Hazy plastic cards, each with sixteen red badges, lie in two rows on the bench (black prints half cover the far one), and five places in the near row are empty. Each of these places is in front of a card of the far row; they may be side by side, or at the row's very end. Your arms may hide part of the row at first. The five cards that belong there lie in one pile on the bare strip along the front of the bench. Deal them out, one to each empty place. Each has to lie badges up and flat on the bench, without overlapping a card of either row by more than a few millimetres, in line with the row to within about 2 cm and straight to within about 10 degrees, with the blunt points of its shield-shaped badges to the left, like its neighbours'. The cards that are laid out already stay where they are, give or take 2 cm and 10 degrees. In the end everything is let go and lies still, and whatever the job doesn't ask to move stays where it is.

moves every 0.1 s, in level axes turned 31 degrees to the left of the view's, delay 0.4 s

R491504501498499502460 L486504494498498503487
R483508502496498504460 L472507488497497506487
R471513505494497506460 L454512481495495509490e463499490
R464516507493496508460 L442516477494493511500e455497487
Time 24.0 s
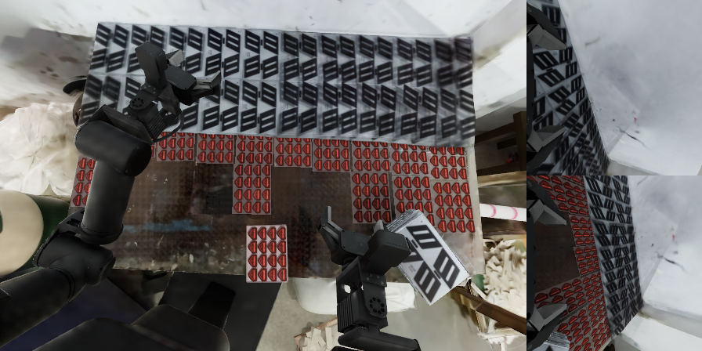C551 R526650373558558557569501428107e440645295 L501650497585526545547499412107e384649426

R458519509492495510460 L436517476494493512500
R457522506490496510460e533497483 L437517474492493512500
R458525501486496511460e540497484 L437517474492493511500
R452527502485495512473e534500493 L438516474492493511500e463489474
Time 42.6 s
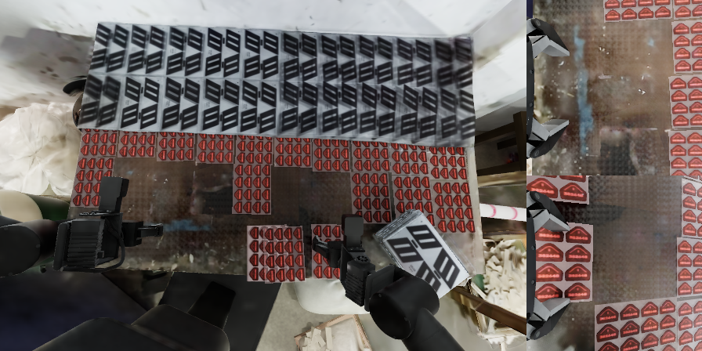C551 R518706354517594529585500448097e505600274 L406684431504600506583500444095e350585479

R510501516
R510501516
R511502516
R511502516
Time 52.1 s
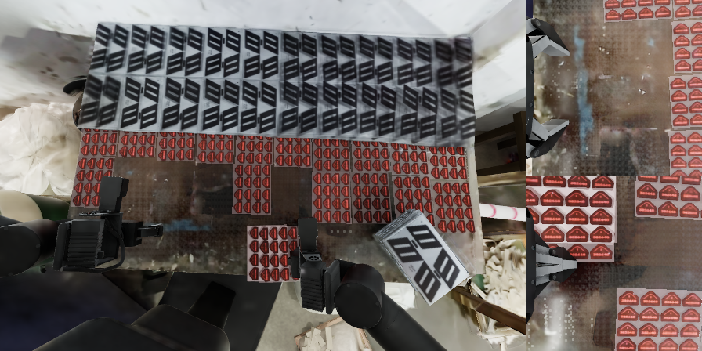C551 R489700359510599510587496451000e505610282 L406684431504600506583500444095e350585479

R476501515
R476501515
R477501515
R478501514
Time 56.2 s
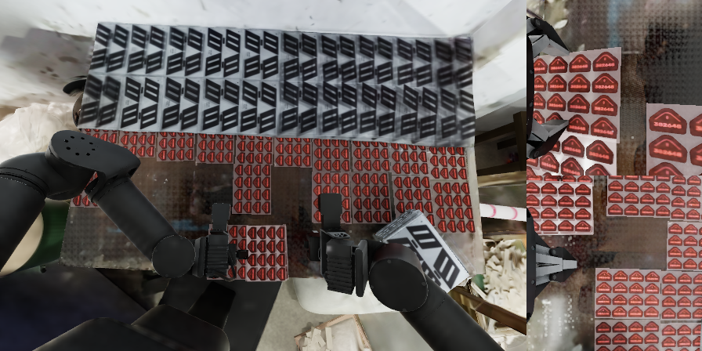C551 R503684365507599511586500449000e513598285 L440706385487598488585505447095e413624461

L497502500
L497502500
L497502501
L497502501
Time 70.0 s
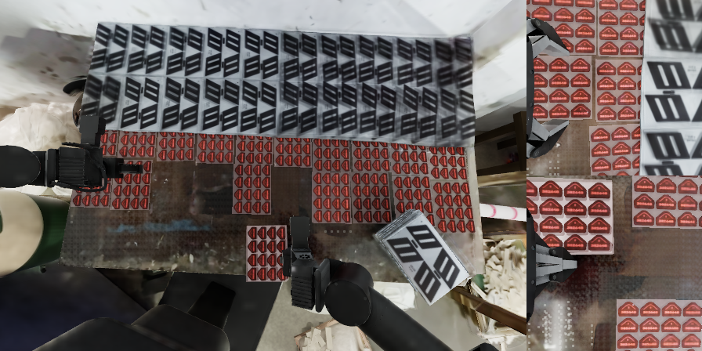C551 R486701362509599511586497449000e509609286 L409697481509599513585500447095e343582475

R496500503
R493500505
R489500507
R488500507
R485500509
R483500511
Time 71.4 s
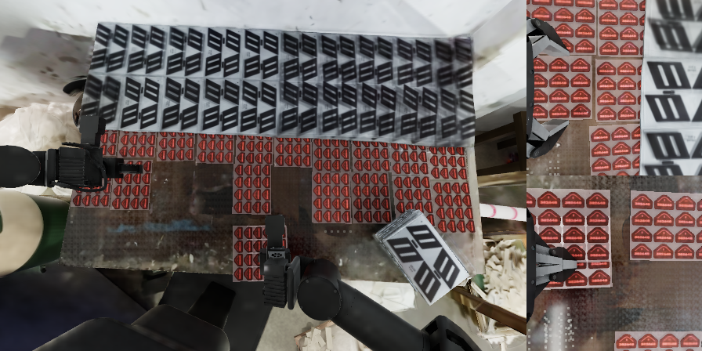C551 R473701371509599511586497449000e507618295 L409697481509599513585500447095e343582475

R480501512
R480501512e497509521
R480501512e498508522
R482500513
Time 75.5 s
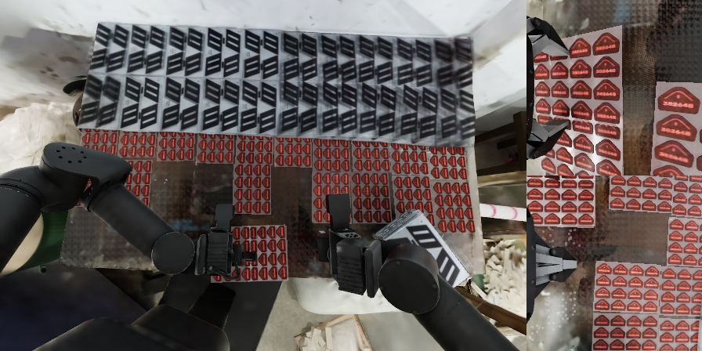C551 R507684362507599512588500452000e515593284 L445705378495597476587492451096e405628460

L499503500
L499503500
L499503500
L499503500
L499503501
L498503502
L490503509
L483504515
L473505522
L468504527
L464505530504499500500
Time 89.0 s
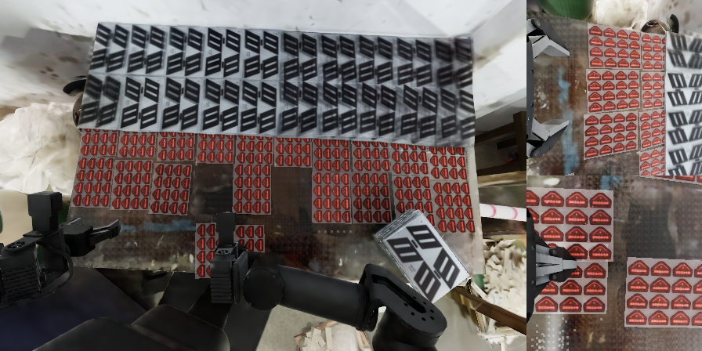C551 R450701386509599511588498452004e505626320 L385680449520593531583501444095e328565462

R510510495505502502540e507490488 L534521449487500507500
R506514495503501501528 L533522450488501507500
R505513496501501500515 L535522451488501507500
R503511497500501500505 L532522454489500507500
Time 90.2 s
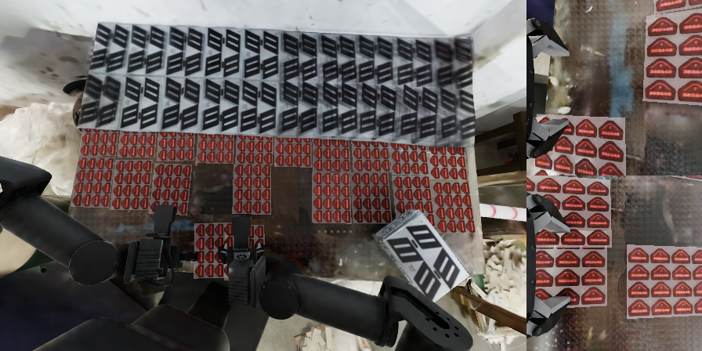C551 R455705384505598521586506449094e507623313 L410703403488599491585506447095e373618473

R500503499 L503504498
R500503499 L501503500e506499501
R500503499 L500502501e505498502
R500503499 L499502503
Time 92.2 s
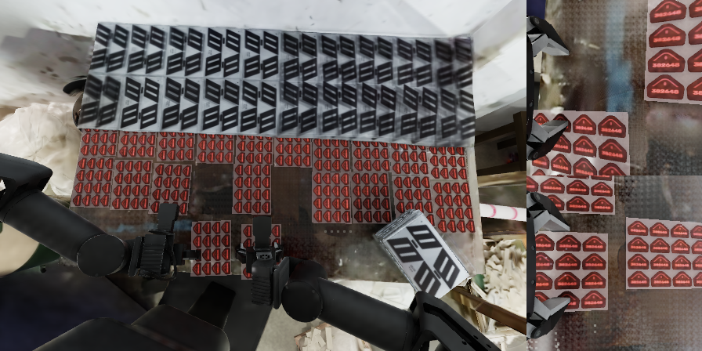C551 R465705377503597523586509451095e511616304 L409706403487598488584504446097e374617473

L499500502
L499500502
L499500502
L499500502
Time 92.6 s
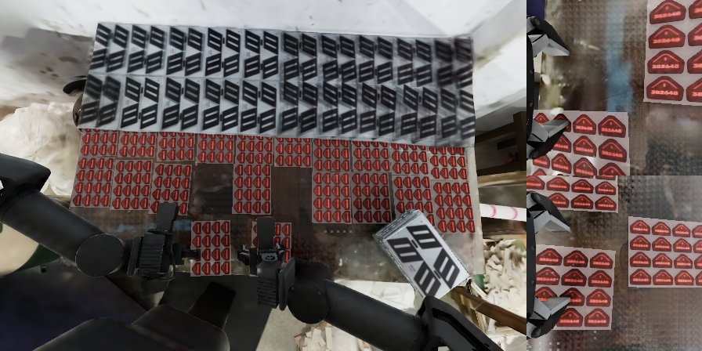C551 R466705377502597523587510451095e512615302 L410706403488598487584504446096e373616474

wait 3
R514500502499502498500e502498502
R538499507496506493500e506494507
R547497510495507491500e507493509
R528495510498503494500e504496506
R508497506
R501499502
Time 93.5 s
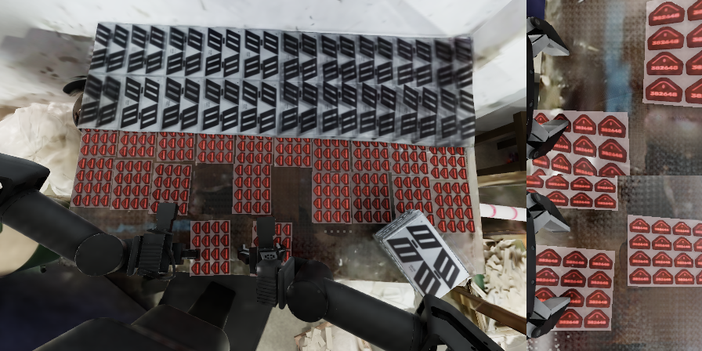C551 R468706377504598520586507449095e512615303 L409706403487598487584504446096e373616474

R501499502
hold
hold
hold
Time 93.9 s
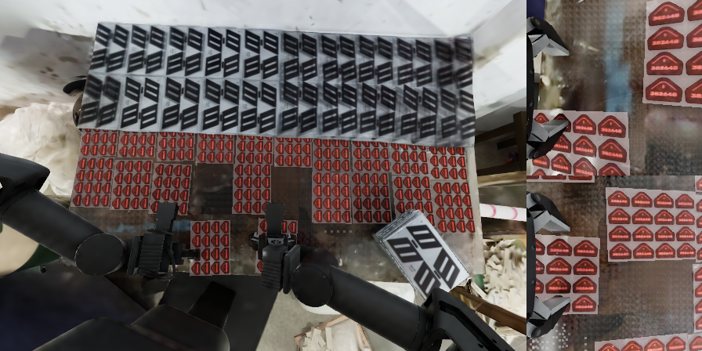C551 R478705379511598517584500445095e513613305 L409706403487598488584504446096e373616474

hold
R506502499501501500500
R513505499500502501500
R514506497499503500500 L509493500502499498500
R513504498 L519486501505499497500
R507503498500502500500 L539487498508499492500
R506504499 L555492498510499489500
R508503491 L551497497509499490500
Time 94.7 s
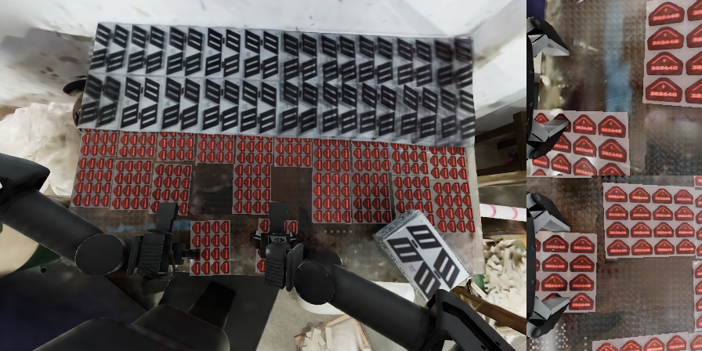C551 R480706379511598517583500445095e514613304 L409706404487599488585505447096e374617473

R512503483500499500500 L543500497507499491500
R514503478 L531502497505499494500
R512503478498498500500 L524502498504499496500e526504494
R510503479 L517502498503500497500e523500497
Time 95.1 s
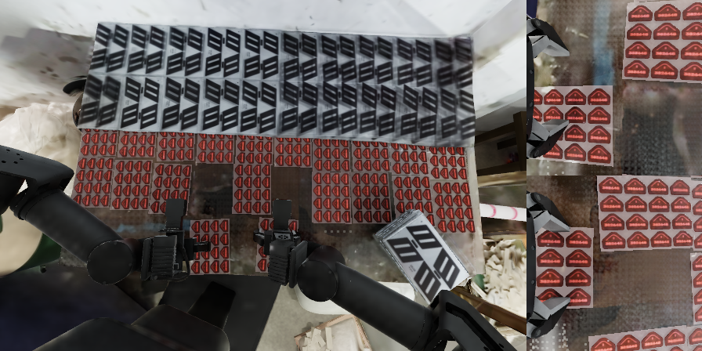C551 R483707379511598517582501443096e514612303 L423703405496600501586504449095e382621471

R511503480499498500500 L513502499502501497500
R508502484 L509502499
R506502486 L507502498
R502502491 L505501498e510498500
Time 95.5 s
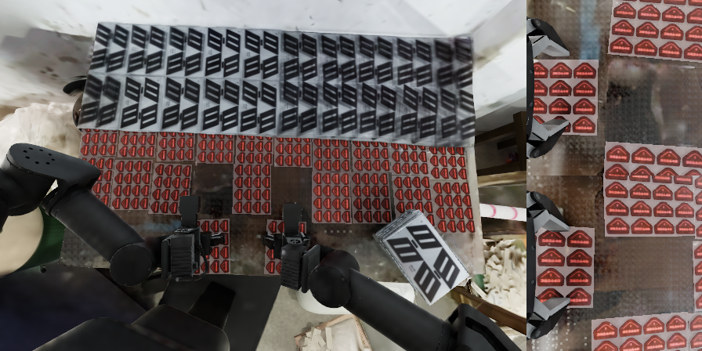C551 R487707374511598518584501445096e514608298 L434704405502600509587502451095e392625467

R500502494 L504499498e509497500
R499502496 L503498499
R499502496 L503498497
R499502496 L502498497
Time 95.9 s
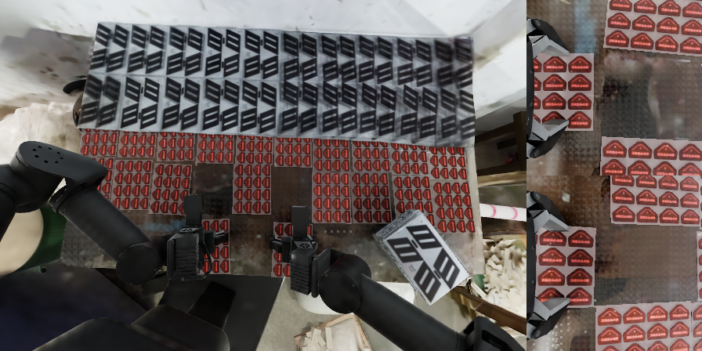C551 R490707370511598518585500447096e514606294 L436705405503599511587502451095e395625466

R499502496 L502499497
R499502496 L501499499
R499502496
R499502496
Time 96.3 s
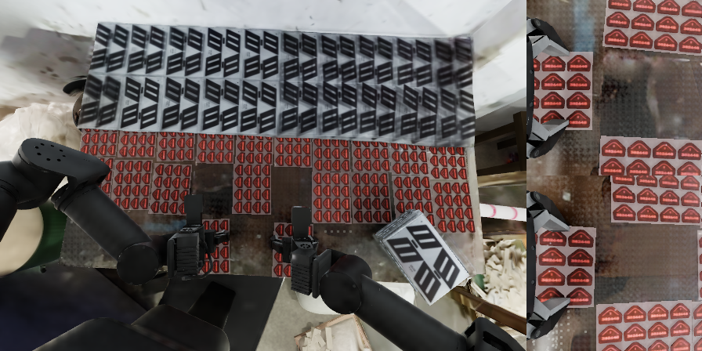C551 R490707369511598518585500447096e514606294 L437705405504599511587502451095e397625466

R499502496
R499502496
R502498498
R504494500499502500500
R505497502
R505501504501502500500
R504504503
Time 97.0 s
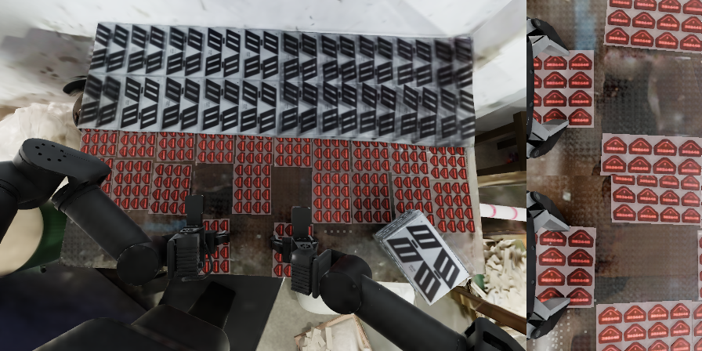C551 R490707369511598518585500447096e514606294 L437705405504599510587501451095e397625466

R501503503
R496502500500498500500
R492502497500496500500
R492502496
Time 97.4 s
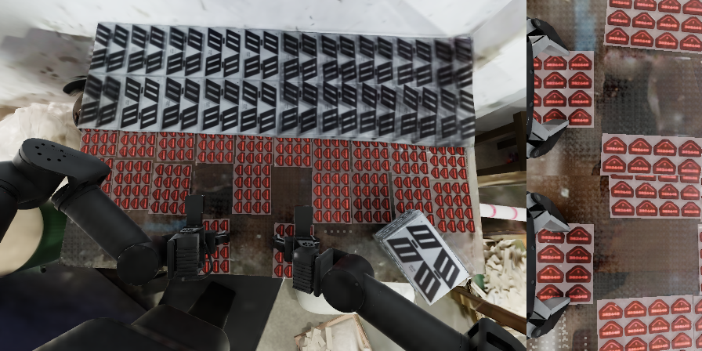C551 R492706369511598517583500445095e515605294 L437705405504599510587501451095e397625466

R494502496
R496502497
R496502497
R497502497
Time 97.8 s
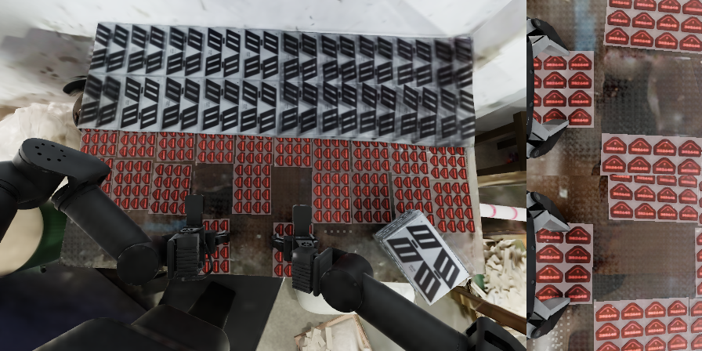C551 R492707370512598518585500447096e515605294 L437705405504599510587501451095e397625466

R497502497
R496502497
R497502497
R498502497
R499502497
R500501501
R501501506500500500500
R505501511
R509501514
R511501516
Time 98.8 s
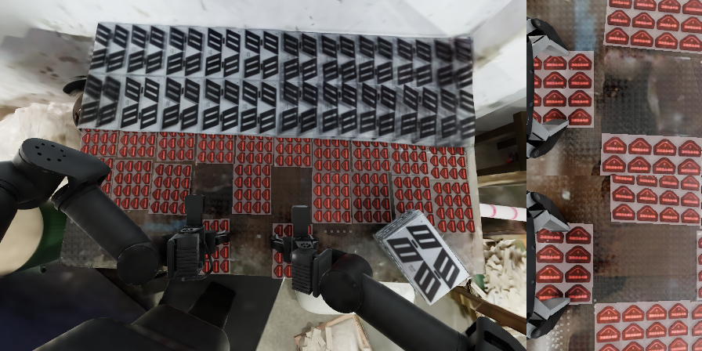C551 R491707370511598518585500447096e515606295 L437705405504599510587501451095e397625466

R512501516
R511501516
R511500516
R511500516
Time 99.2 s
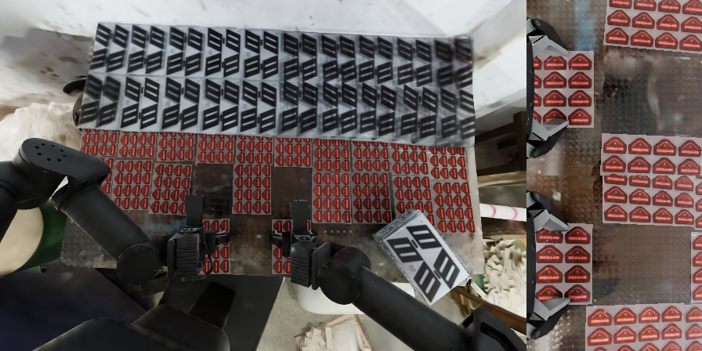C551 R493707373511598518585500448096e515606298 L437705405504599510587501451095e397625466

R511501516
R511501516
R511501515
R511501515
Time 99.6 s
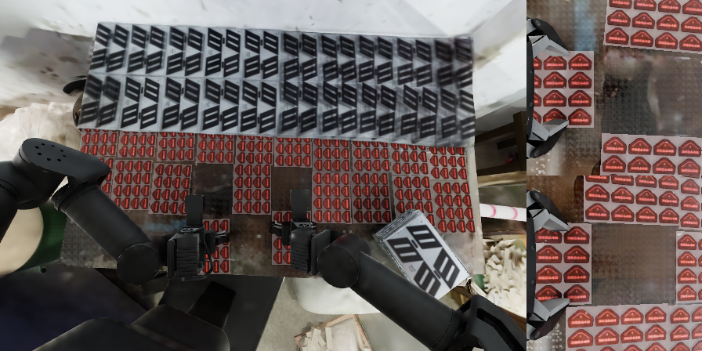C551 R497707379511598518585500448097e517607303 L437705405504599510587501451095e397625466

R511501515
R511501515
R510501515
R510501515
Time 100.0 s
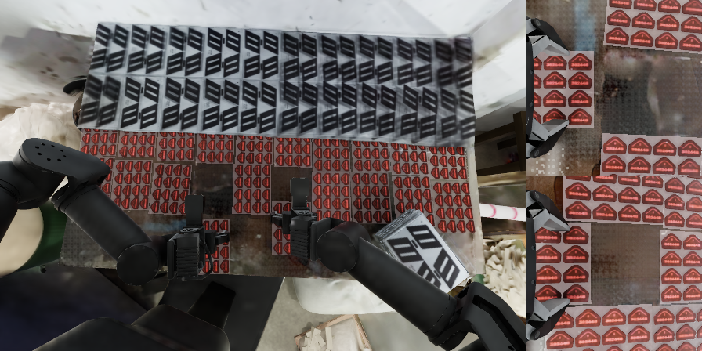C551 R500707386511598518585500448097e518607308 L437705405504599510587501451095e397625466

R510501515
R511501515
R510501515
R510501515
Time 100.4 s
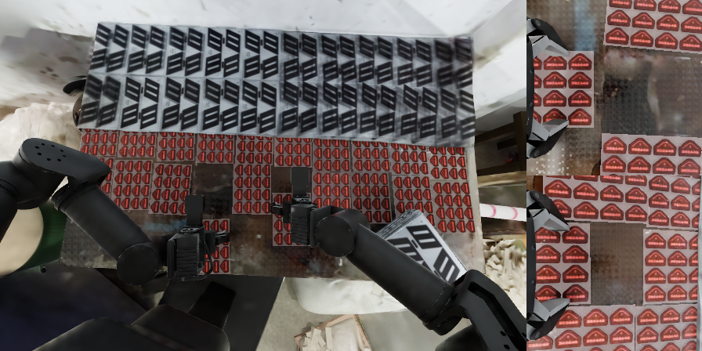C551 R504707392511598518585500448097e518607313 L437705405504599510587501451095e397625466

R510501515
R510501515
R510501515
R510501515
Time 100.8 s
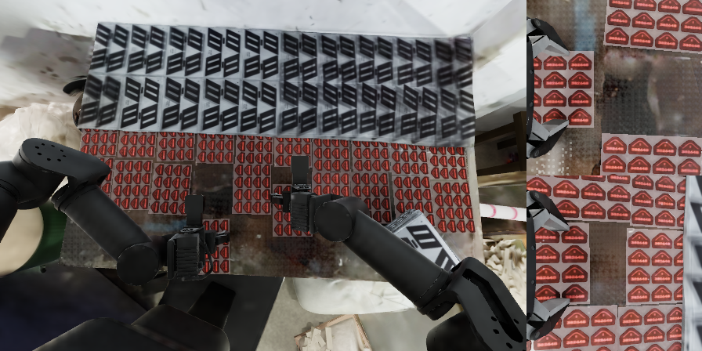C551 R508707398511598518585500448097e518607319 L437705405504599510587501451095e397625466

R510501514
R507502510
R504503506
R502499504
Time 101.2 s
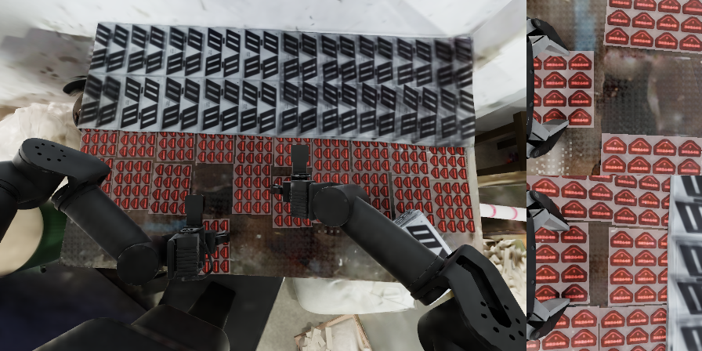C551 R512707404511598518585500448097e518606324 L437705405504599510587501451095e397625466

R501495503
R501489502
R501484502
R501477502
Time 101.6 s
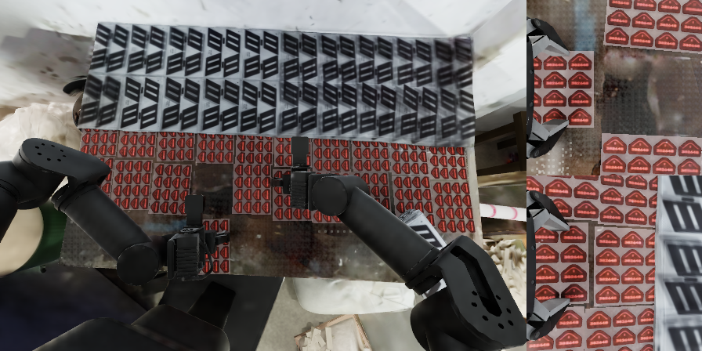C551 R515707408511598518585500447097e518606328 L437705405504599510587501451095e397625466

R502472501
R502481502
R502492502
hold
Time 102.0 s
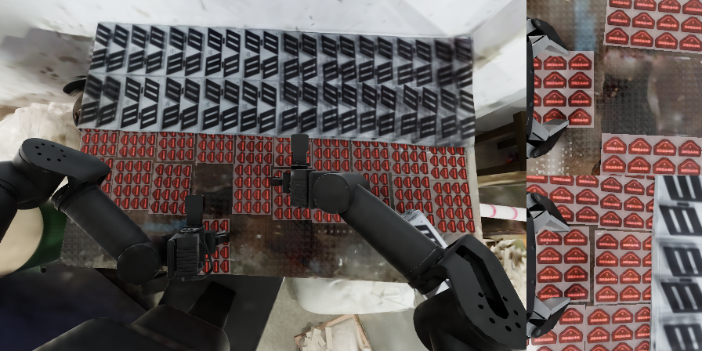C551 R514703408511598517585500448095e519605328 L437705405504599510587501451095e397625466

hold
L501501500e500500500
L502501501500500499500e499500500
L502501502e498499501
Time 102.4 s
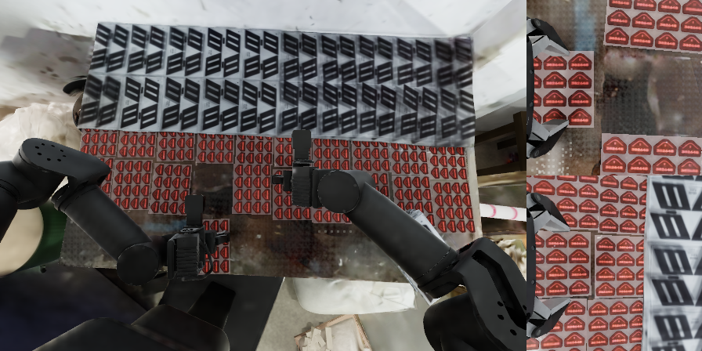C551 R515697408511598518585500448095e520602327 L437705405504599510587501451095e397625466

Le499499501
hold
hold
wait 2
L500504500
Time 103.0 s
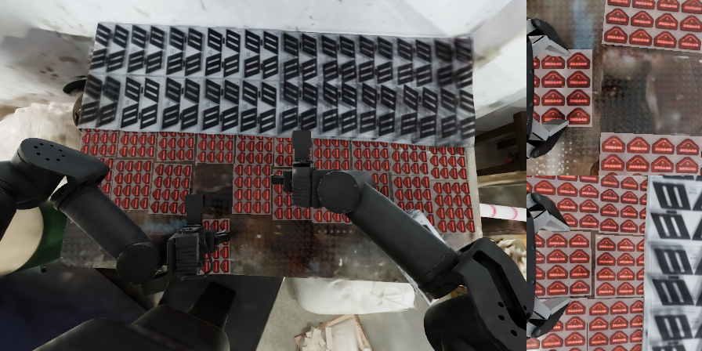C551 R515697408511598518585500448095e520602327 L437705405505599510587500451095e397625467

L500507500
L500507499
L499506498e510499499
L500503505500504500500e510490506
L500502514501508500500
L503501520501505501500
L507501520
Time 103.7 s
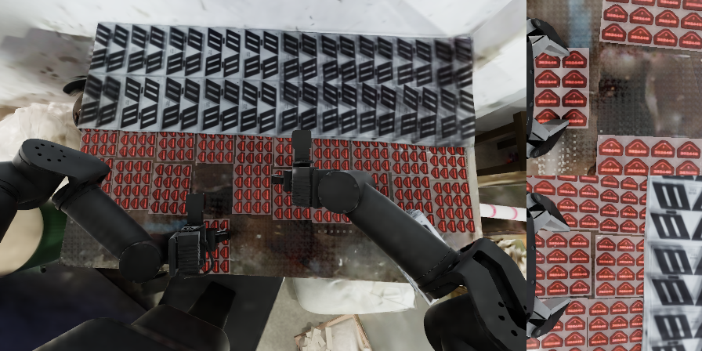C551 R515697408511598518585500448095e520602327 L438707406506599510587500451095e397624467

L510501519
L510501519
L510501519e505487508
L510501519e506487507
